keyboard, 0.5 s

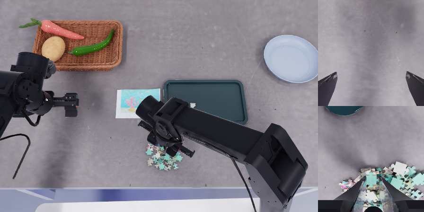R 25 827 242, -6 100 -1, 84 4 -54, 16. L -275 709 308, 0 97 24, 100 0 2, 87. Camera 848, 1 91 41, 100 -1 0

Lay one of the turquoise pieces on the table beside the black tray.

R> r6 x1
